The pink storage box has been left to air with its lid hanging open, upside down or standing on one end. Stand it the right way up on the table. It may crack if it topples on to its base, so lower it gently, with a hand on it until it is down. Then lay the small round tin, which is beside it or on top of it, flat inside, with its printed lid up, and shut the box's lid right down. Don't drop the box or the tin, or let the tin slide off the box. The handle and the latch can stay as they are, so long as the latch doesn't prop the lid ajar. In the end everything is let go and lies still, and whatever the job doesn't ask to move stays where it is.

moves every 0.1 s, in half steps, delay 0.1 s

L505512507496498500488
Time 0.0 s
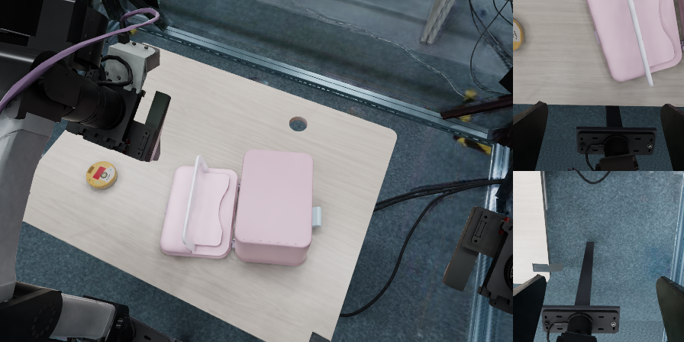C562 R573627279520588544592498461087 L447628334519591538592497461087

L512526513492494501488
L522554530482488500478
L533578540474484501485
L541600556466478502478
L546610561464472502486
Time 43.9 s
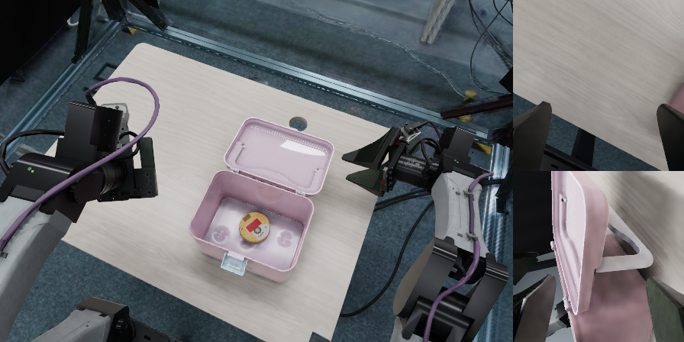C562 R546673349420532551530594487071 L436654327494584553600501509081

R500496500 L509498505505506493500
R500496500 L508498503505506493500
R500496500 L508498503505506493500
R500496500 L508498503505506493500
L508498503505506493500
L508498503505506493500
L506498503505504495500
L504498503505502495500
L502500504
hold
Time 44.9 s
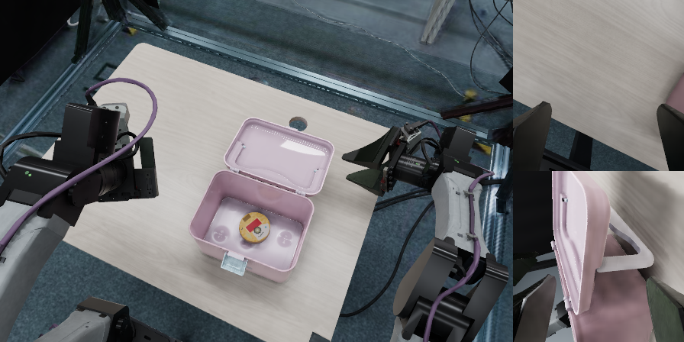C562 R546672349420532551530594487071 L437654327497584555600499507081

hold
hold
hold
R491502505
R483504510
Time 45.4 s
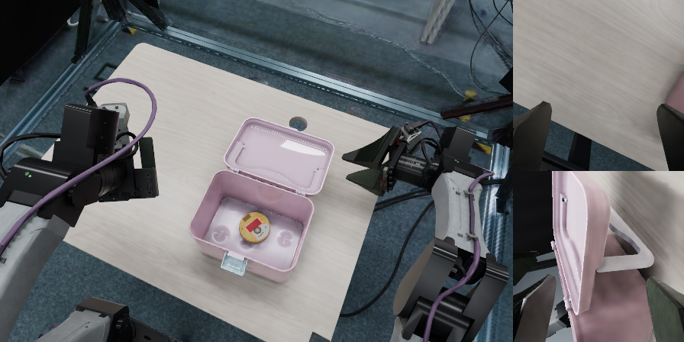C562 R546672349420532551530594487071 L437654327498583555600498507081

R466512522
R453520532
R436528540
R429530549500500498500
R442516553511500491500
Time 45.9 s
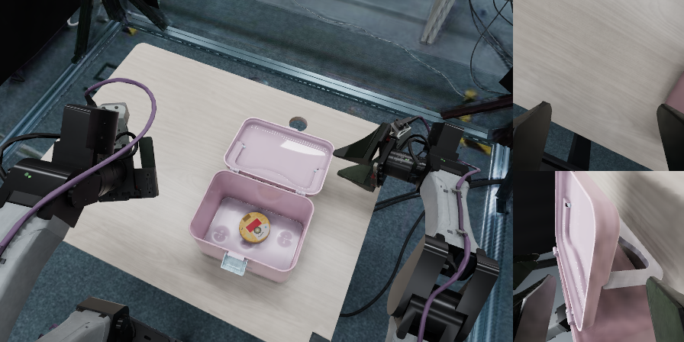C562 R538672353419531550529595489071 L437654327498583556600498507081

R456504556520500483500
R478476551535498472505
R492444549552496460505
R496414537566492450500
R494394519574488443500
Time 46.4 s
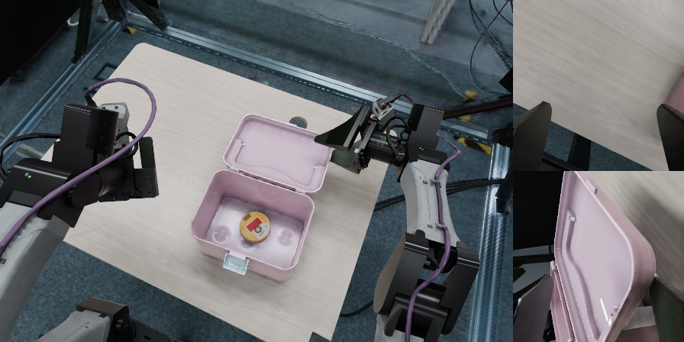C562 R532666359421531553542590512076 L437654327498583556600498507081

R487378495577486438500
R483372480581484436500
R477384458579484436500
R471410443573484437500
R468442431569484435500
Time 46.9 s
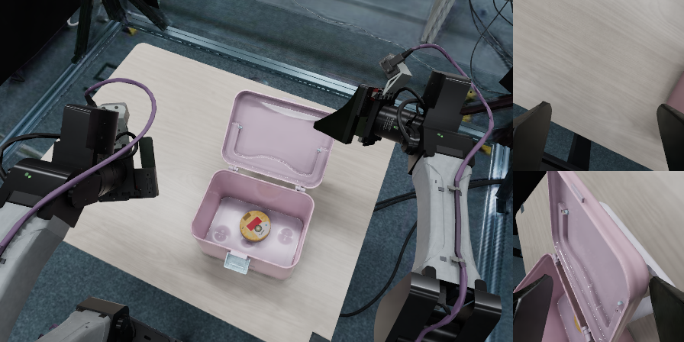C562 R528639351425529559565553555076 L437654327498583556600498507081

R469458427567486436500
R468476419569486433500
R466482417571484433500
R466498415572484431494
R468510417574484431494
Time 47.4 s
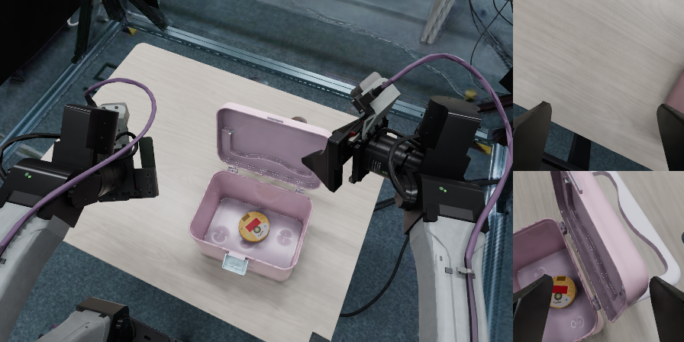C562 R521631328429532563567501575075 L437654327498583556600498507081

R472528421574484429491
R477540424574482427495
R482552438574484427494
R488558447572484429500
R496558466567488434500
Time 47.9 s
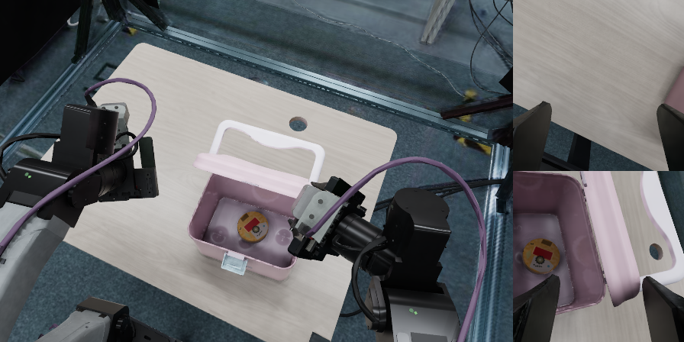C562 R513639305431532565543446573063 L437654327498583556600498507081

R502552480563492438500
R503546494558494443500
R502542502554496447500
R503536510553498451504
R504538514551498452500
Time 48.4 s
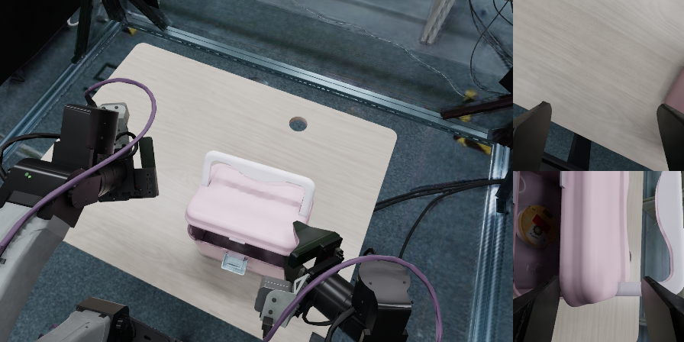C562 R511652296433534566514418556064 L437654327498583556600498507081

R508536515549500456500
R510530519547500458500
R520514520542504465500
R528502519537504471500
R538490516530506480500
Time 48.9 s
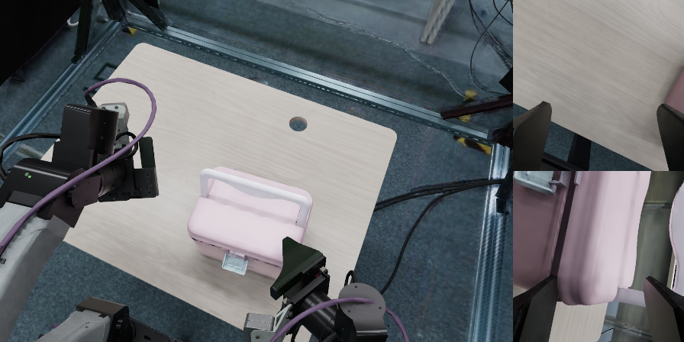C562 R510660294435535568492409540067 L437654327498583556600498507081

R546490511523508487500
R549486508517508492500
R544490501511504495500
R540488497503502496515
R535488492498500496515
